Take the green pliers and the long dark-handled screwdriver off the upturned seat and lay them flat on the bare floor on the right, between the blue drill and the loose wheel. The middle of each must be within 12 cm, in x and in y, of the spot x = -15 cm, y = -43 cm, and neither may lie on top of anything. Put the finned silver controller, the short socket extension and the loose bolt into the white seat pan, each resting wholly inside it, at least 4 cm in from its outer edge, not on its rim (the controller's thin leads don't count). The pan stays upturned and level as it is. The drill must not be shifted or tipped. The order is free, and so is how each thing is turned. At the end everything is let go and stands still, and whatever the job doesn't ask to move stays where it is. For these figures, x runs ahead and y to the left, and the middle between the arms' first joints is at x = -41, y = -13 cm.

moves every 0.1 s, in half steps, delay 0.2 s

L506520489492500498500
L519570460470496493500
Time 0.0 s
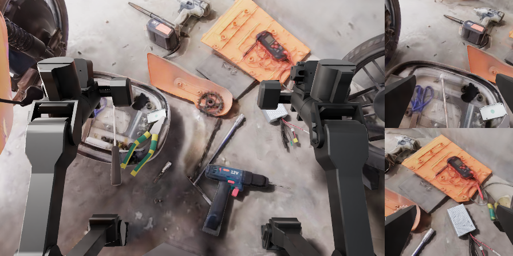C571 R559644330500564577600500499087 L442644332499563578600499502086

L529622418445492489500
L533650382429486490500
L525640362428484496500
L514608370437486503500
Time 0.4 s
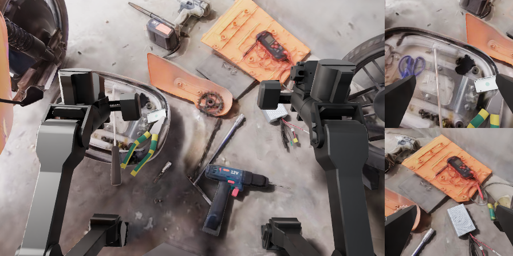C571 R559644330500564577600500499086 L447661320501581559600495506086

L504564412459492505500
L499524463483496502500
L499504493
hold
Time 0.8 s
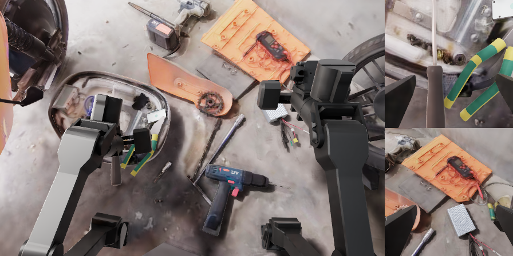C571 R559644330500564577600500499086 L450679299497597526599499515086

hold
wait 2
R502514510496498498500
R506552535489490494500
R512604563481480490500
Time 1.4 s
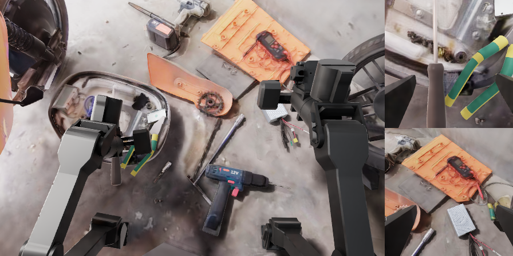C571 R559644330500564577600500499086 L449679298497597525599499515086

R521652576474470489500
R528680571471466491500
R529688552472466497500
R528678528476468499500
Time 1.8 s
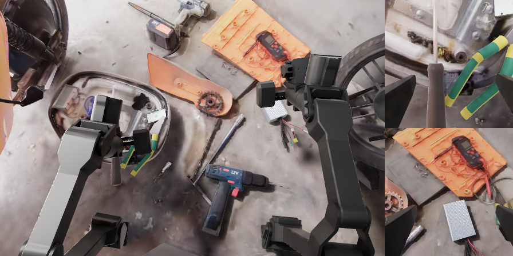C571 R562668341493575566599496515086 L449679298497597525599499515086

R521646511484474501500
R514590503490484502500
R504536500497494501500
R500506500
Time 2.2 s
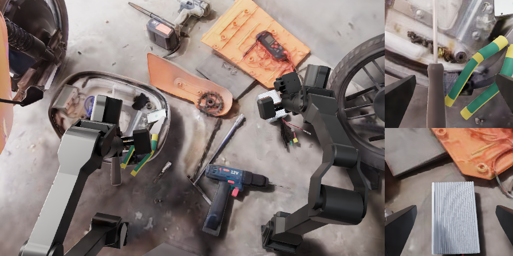C571 R567700346481583552594500535086 L449679298497597525599499515086

hold
hold
hold
R500508500 L491504495500502500460
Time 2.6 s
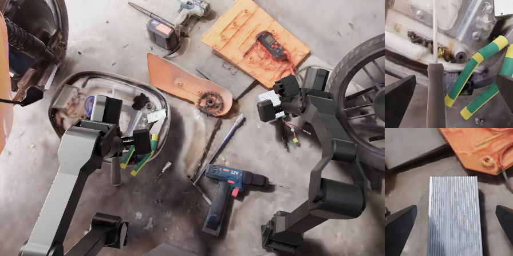C571 R567703346480584551593501536086 L449679298497597525599499515086

R497518501500498500500 L481508492499500502460
R496522498 L481508492500500500466
R498518499 L485508494500500500488
R500516500 L485510494500500500507
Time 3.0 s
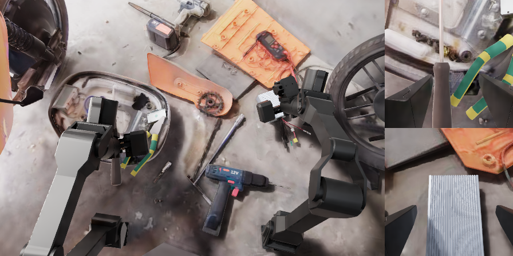C571 R567705346479584551593501536086 L447680297496597525599500515040

R500514500 L486510493
R500512500 L489508494
R500510500 L493510496
R500508500 L496512498
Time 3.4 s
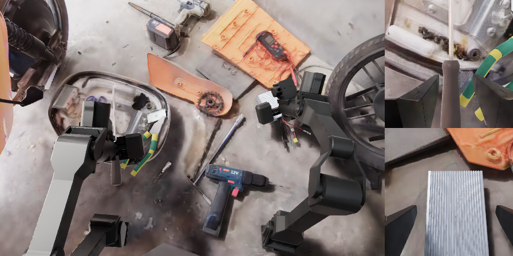C571 R567707345479584551593501537086 L444682296496597525599500516036

R498510499 L496512498
R500510500 L498510499
R500508500 L498508499
R498508499 L498510499
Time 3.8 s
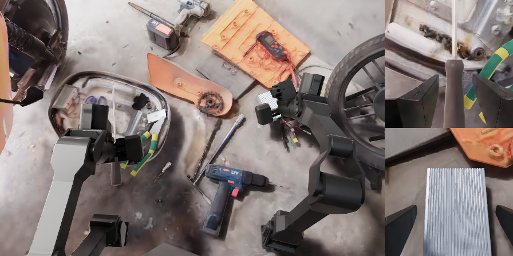C571 R567709345479584551593501537086 L443684296496597525599500516036

R498506499 L498506499
R500506500 L500506500
R500506500 L500508500
R500506500 L500510500
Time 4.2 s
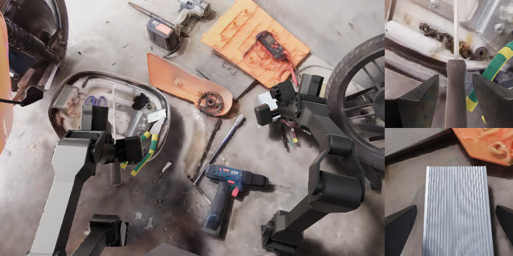C571 R567710345479584551593501537086 L443685296496597525599500516036

R500506500 L500510500
R500508500 L500510500
R500508500 L500510500
R500508500 L500508500
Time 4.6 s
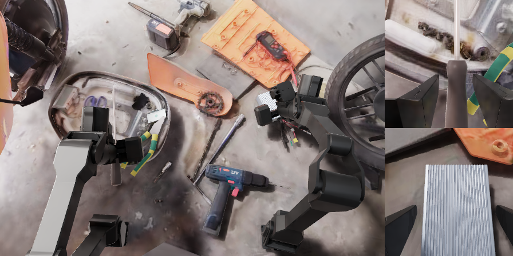C571 R567711345479584551593501537086 L443687296496597525599500516036

R500504500 L500506500
hold
hold
hold
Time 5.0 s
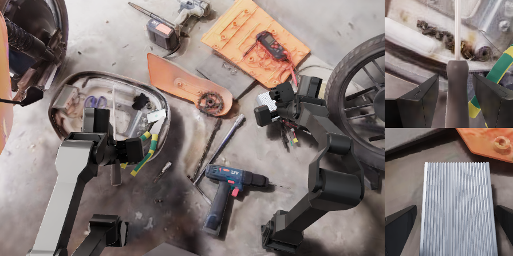C571 R567712345479584551593501537086 L443688296496597525599500516036

hold
R500500500500500500460 L500502500500502500464
R500500500500500500460 L503500499500502500464
R500500500500500500460 L500500500500500500478
R500500500500500500460 L500500500500500500481
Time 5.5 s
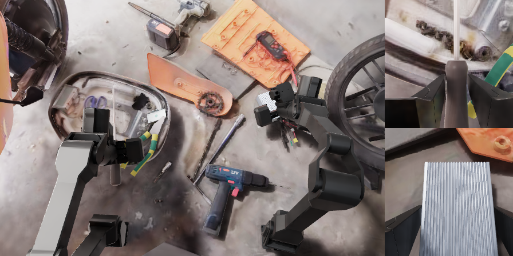C571 R567712345479584551593501537066 L443689296496597525599500515021

R500500500500500500460 L500500500500500500482
R500500500500500500460 L500500500500500500482
R500488500 L500492500
R500476500 L500486500
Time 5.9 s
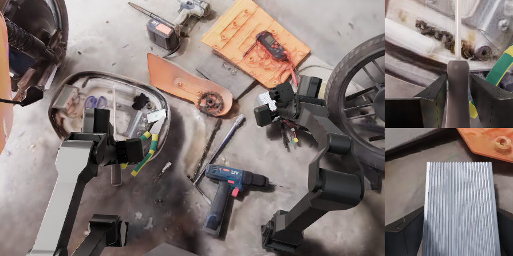C571 R566712345479584551593501537060 L443689296497597525599500515020

R500480500 L500488500
R500480496 L500488500
R502476492500504500490 L500484500
R500480496 L500488500
